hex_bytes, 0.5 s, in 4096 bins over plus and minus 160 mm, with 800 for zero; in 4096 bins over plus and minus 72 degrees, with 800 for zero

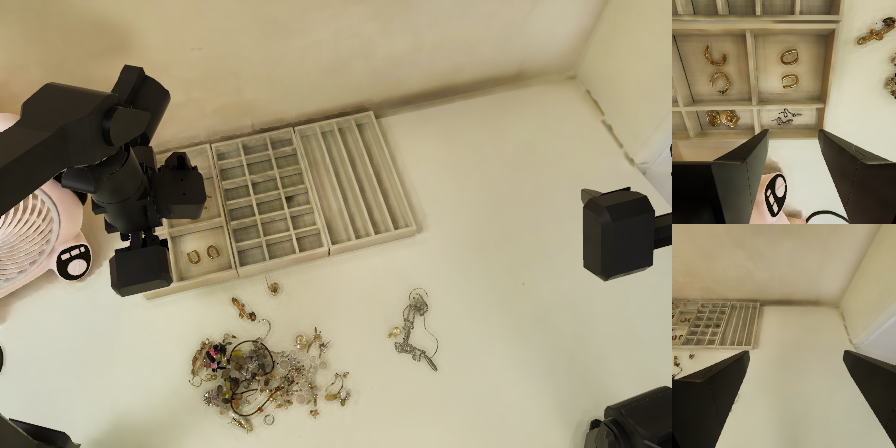R 264 432 272, -21 64 74, 96 0 27, 86. L -233 654 326, -2 100 -2, 26 -2 -97, 45. Camera 721, 0 88 48, 100 0 0

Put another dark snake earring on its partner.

8008008008008008000008148246737F97FC8046C5
